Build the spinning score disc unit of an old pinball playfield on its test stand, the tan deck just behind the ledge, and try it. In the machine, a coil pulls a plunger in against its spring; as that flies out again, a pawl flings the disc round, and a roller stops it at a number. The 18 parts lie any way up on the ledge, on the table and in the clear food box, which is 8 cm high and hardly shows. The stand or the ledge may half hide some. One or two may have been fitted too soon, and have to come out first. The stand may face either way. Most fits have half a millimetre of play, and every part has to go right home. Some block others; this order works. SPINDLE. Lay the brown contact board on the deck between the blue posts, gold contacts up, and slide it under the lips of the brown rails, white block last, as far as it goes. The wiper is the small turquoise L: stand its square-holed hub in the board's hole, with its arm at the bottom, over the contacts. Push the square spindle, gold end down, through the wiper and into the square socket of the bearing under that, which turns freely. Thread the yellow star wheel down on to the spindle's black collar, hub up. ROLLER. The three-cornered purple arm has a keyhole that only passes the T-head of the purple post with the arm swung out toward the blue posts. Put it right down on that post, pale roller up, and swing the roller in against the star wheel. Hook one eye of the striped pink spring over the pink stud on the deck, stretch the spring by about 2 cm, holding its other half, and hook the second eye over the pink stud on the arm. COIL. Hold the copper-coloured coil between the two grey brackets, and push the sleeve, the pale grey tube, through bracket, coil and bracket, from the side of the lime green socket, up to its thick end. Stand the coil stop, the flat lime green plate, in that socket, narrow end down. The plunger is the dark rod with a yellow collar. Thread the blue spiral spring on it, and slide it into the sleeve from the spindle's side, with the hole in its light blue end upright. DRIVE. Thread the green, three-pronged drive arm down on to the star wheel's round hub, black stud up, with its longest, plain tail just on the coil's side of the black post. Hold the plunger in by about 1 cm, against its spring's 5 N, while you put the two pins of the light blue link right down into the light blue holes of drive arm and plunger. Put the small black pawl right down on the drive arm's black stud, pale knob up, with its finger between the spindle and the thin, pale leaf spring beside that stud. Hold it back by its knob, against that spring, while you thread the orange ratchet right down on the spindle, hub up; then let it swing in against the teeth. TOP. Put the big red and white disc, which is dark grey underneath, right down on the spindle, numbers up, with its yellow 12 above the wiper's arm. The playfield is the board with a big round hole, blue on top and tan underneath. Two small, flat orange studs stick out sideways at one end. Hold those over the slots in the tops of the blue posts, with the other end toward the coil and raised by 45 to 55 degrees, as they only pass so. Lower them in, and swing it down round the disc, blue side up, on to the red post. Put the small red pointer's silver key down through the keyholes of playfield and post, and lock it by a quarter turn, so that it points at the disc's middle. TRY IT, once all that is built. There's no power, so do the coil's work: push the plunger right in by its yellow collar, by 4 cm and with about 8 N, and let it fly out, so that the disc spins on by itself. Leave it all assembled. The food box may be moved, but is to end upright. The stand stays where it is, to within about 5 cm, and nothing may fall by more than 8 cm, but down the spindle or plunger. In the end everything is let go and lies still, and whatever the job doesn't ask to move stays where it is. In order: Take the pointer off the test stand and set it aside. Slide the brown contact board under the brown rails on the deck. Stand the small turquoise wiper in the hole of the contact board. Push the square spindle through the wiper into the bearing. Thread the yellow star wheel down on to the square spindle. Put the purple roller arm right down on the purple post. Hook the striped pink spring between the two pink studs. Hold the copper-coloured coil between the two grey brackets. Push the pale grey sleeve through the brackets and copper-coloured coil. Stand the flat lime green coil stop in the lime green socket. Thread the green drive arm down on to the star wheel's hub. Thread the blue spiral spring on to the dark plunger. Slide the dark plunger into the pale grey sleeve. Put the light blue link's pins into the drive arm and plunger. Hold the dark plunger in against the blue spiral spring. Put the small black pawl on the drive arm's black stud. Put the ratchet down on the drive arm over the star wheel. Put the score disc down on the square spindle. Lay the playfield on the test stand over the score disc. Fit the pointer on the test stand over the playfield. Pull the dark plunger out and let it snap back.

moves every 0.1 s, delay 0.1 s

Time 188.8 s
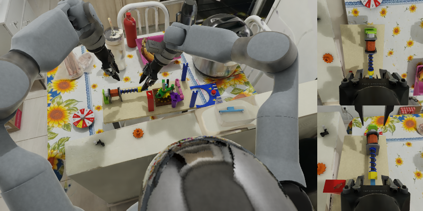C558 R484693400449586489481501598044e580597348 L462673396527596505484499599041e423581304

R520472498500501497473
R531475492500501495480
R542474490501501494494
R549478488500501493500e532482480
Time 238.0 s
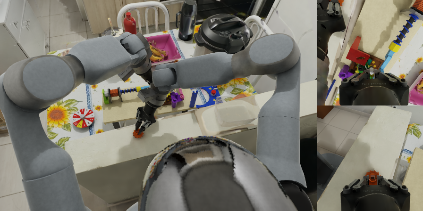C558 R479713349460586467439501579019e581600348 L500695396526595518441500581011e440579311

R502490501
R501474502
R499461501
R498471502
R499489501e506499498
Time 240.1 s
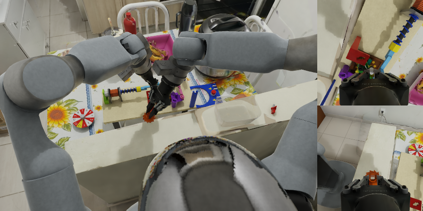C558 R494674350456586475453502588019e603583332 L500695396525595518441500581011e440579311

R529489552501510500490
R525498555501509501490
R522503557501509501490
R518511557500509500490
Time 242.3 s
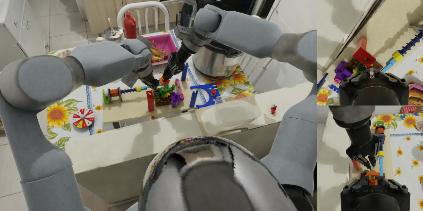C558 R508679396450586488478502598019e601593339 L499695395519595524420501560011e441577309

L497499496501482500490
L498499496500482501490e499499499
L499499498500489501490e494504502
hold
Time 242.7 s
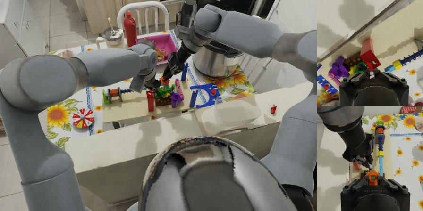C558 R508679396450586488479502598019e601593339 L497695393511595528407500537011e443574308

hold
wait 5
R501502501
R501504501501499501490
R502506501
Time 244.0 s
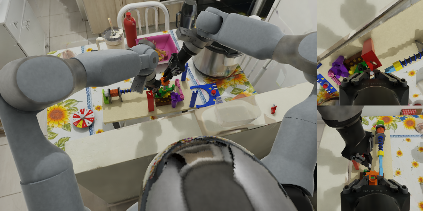C558 R508681397449585488477500597019e602594339 L497695393511595528407500536011e442575308

R501507500
R501508500
R501508499
R501510499
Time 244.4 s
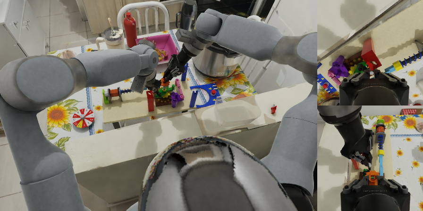C558 R508683397449585488477500597019e602595340 L497695393511595528407500536011e442575308

R500512499
R500514499
R500512499
R500511499
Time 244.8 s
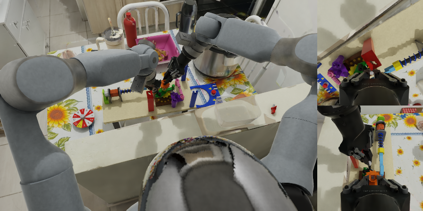C558 R508687397449585488477500597019e602597340 L497695393511595528407500536011e442575308

R500512499
R500512499
R500512499
R500512499
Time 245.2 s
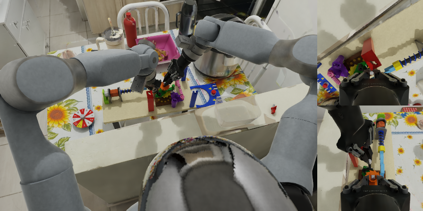C558 R508690397448585488477500597019e602598341 L497695393511595528407500536011e442575308

R500512499
R501512499
R502512499
R501506499
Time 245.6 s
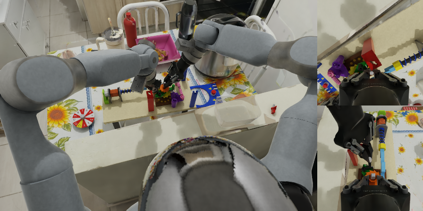C558 R508693397448585488477500597019e602599342 L497695393511595528407500536011e442575308

R499501499
hold
hold
hold
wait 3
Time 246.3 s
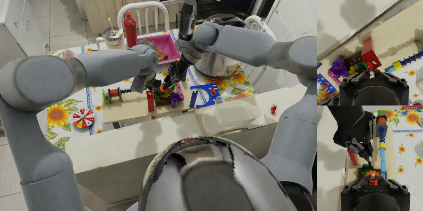C558 R508694397449585488477500597019e602600342 L497695393511595528407500536011e442575308

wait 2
R500501500500499500520
R500501500500499500520
R500501500500500500518
R501500501500500500506
hold
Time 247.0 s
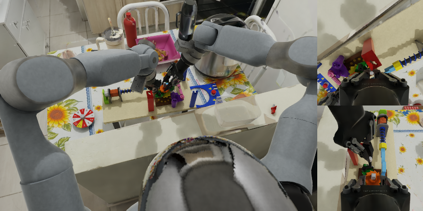C558 R508694396449585487477500597037e602600342 L497695393511595528407500536011e441575308

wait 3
R504494500 L500500501501506499490
R507488501 L501499502502512499490
R515474504 L502500503501514499490
R521465506 L502501503500515499490e483514505
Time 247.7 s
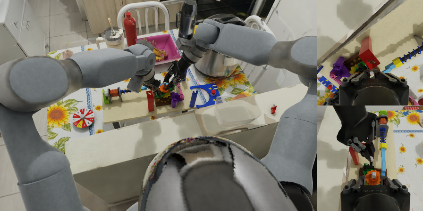C558 R511690396449585486476501597038e603598341 L498694394515595528413499550011e438577309

R515475507 L502501503500514499490e486513505
R506491504 L502501503500513499490
L502501501500508500522
L500501500499501499522
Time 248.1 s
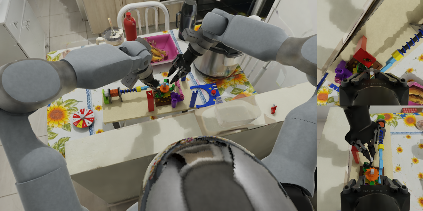C558 R514683398449585487476500597038e605596339 L499695395520595526423499564012e434580310

L500500500500500500518
L500500501500500500506
hold
hold
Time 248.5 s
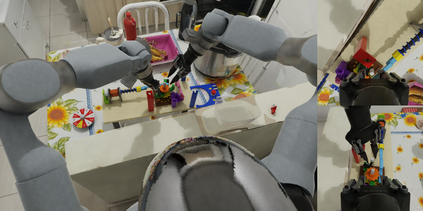C558 R514683398449585487476500597038e605596339 L499695395521595525423500564031e434580309

hold
L498494498
L497487497
L493471494e502477483
L491460491e502469476
L479473494501498501511
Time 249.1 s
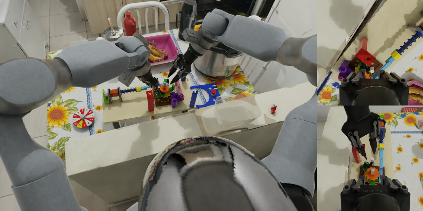C558 R514683398449585487477500597038e605596338 L497685392521595525423500564031e432576305

L470493495501497500511
L455505495501495500508
L448503495502494499500e480488478
L444505495502493499500e483487477
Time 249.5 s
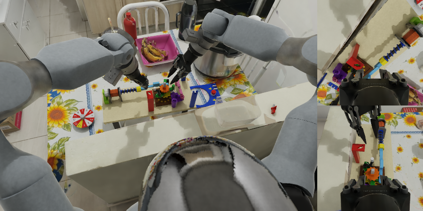C558 R514683398449585487477500597038e605596338 L481684391520594528419500559042e426571297

L443507494502493500500
L444510494502494500500
L446511494502494499500
L447513494502494499500e487496484
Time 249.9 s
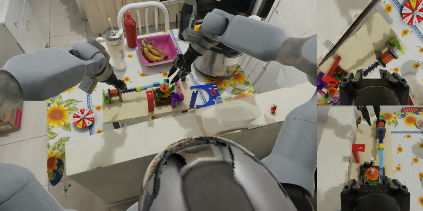C558 R514683398449585487477500597038e605596338 L458687388518593533414498552042e417569289

L447514495502494499500e491496486
L446517495502494500500
L446520495502493499500
L450524495501493499500
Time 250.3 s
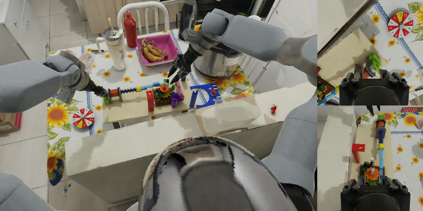C558 R514683398449585487477500597038e605596338 L437693387516591538410497544042e410571284

L451527495501493498500
L452530496502493498500
L453533496503493499500
L458538496502494499500
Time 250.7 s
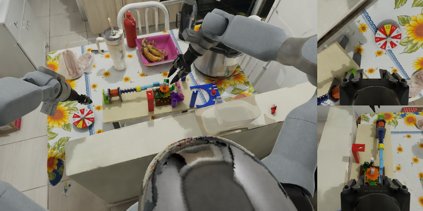C558 R514683398449585487477500597038e605596338 L418705384514590542407498536042e401579282

L461541497502494498500
L466546498502493498500
L470549498502493499500
L480544498502495499500
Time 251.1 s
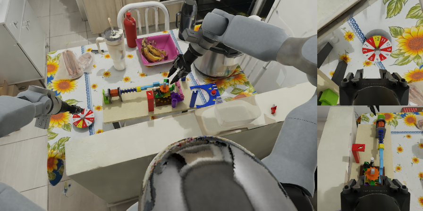C558 R514683398449585487477500597038e605596338 L405723383513588546404499528042e395589284

L485538498502495499500
L492525500501497499500
L495517500500498499500
L498506503
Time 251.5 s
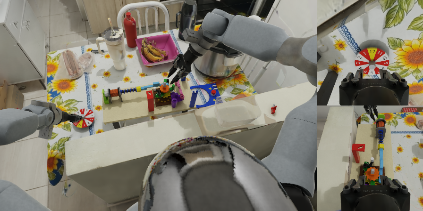C558 R514683398449585487477500597038e605596338 L401735382512587548403500523042e392597287

L499502501
hold
L499499501
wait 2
L501512508
L502525515
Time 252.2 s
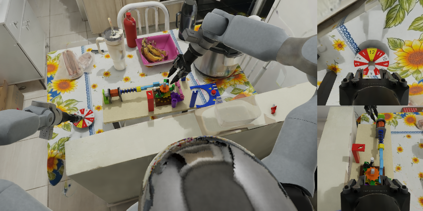C558 R514683398449585487477500597038e605596338 L401736384512587548403501522042e393600289

L503526513
L502517511
L502512509
L503512507
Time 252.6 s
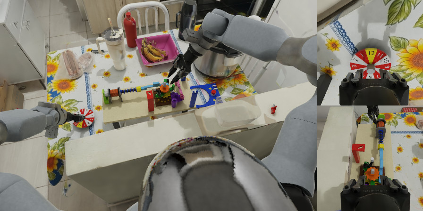C558 R514683398449585487477500597038e605596338 L402745388511587548403500522042e395605294

L502508504500500500488
L502504503501500500488
L501502502500500500462
L501502500500500500468
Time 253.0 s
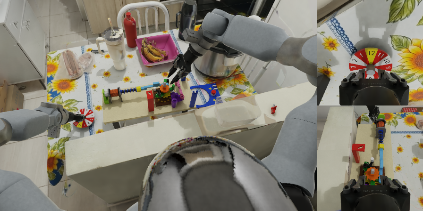C558 R514683398449585487477500597038e605596338 L402747390511587549402500522027e395608296

L500501500500501501479
L500501500500501501479
L500501500500500501479
L500495500
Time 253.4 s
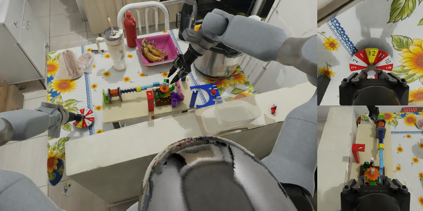C558 R514683398449585487477500597038e605596338 L402747390511587549403500523022e395607296

L500490500
L500473500
L501459503
L501470505
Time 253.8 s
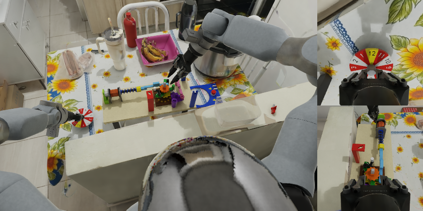C558 R514683398449585487477500597038e605596338 L402739389510587548402499522022e395604294

L503489502
L502500498
hold
L500498501
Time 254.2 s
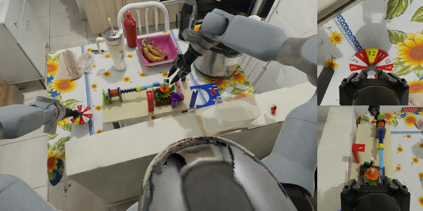C558 R514683398449585487477500597038e607596338 L402736389511587548402500522022e395599292

L500498501
L500498501
L500498502
R513497498502501502500 L503486498499503500490
R527493495505503503500 L505473494499506500490
R544489493507505505500 L510457492500509501490
R550487488508504507500 L514452487499511501490
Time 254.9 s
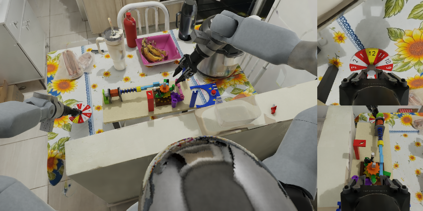C558 R524681397446584494480494598038e617597330 L404727387514588546405499530022e395593288

R555487488509505508500 L521449486498511501490
R554487487510505508500 L522450487498511501490
R553486487510505508500 L527453487499512501490
R553485488509505508500 L529454488499512501490
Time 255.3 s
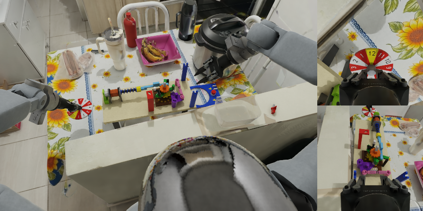C558 R548676393437577509489479597038e638606310 L413707382520589541411499545022e398580279

R545487489508504507500 L533456489499512500490
R538488492507504506500e523542458 L535457491499512500490
R525491494505503504500 L538460492499512501490
R516493497504502503500 L542462493500512501490
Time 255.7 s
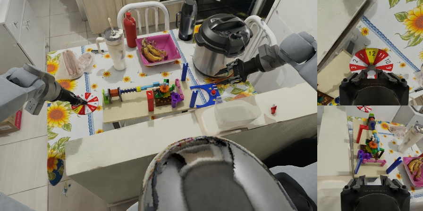C558 R564673390433571520496470595038e649619294 L427690378526590536420500559022e402571274

R506496498 L545465495500512500490e512486494
R501497500 L546468495500512500490e513488498
R499498500 L549471498500512500490
L551473499500513500490
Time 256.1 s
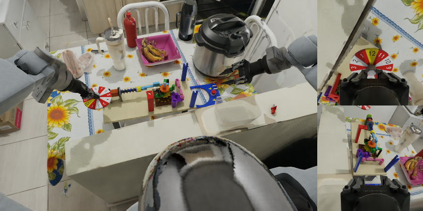C558 R566672390432570521497469595038e651623291 L445677376532590531431500572022e409565273

L552478501500512499490
L551479504501512499490
L553483505501512499490
L554487507501512499490
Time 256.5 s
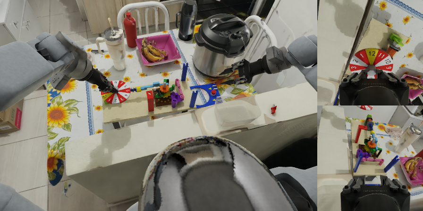C558 R566672390432570521497469595038e651623291 L464669377537589525443500582022e416562276

L555491509501512499490
L555493512501512498490
L555497515501511498490
L554501518501511498490
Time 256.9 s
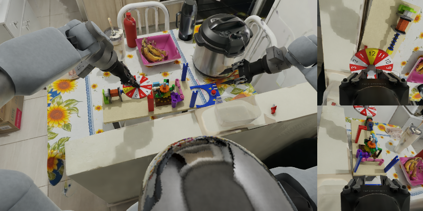C558 R566672390432570521497469595038e651623291 L486666380542589519458500591022e425562286

L552506523501512498490e517523538
L549509528502511497490e514531541
L537511530502508497490
L528512528502508497490
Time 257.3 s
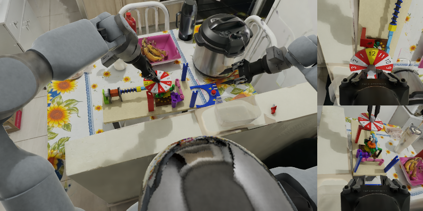C558 R566672390432570521497468595038e651623291 L505669389547587513473500596022e432570300

L514510523501505498490e505527524
L507507518501503499490e497524518
L504501510
L502499505
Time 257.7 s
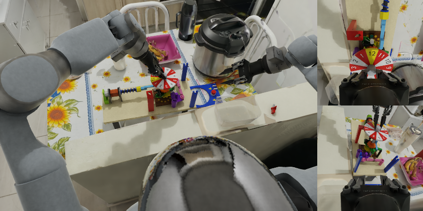C558 R566672390432570521497468595038e651623291 L510673396549587511480498598022e435579309

L501499501
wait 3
L500501501
L501503501
L501505501
L501504500e492510504
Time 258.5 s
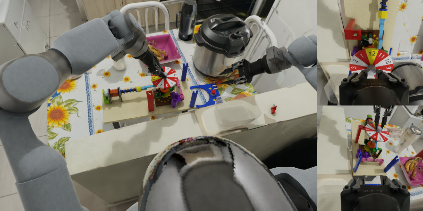C558 R566672390432570521497468595038e651623291 L511674397549586511480499598022e434581310

L501503500e490512504
L502503500499500500490
L502505499
L501504500
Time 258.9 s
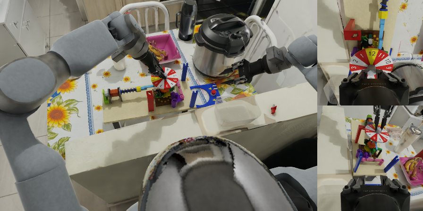C558 R566672390432570521497468595038e651623291 L511675397549586511480499598022e431584311

L500504500e493509503
L500505500e492511503
L501503500
L501503500
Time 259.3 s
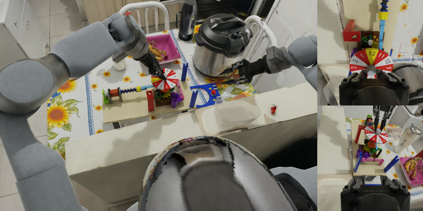C558 R566672390432570521497468595038e651623291 L511677398549587511480499598022e430586312

L501504500
L500505500
L500505499e494509502
L500506499e493510503
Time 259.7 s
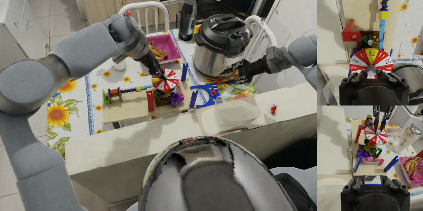C558 R566672390432570521497468595038e651623291 L511678398549586511480499598022e429588312

L500507499
L500507498
L500506498
L499506499
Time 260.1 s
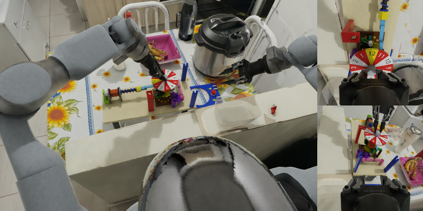C558 R566672390432570521497468595038e651623291 L511679398549586511480499598022e428590313

L499506499
L499505499
L499505499e495507502
L499507499e495508502
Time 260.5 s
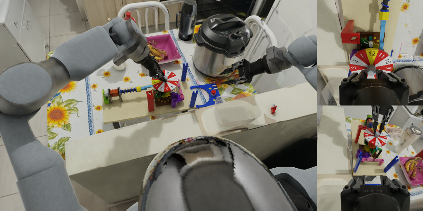C558 R566672390432570521497468595038e651623291 L511680398549586511480499598022e428591313

L500507499
L500506499
L499505498
L498506498500500502490
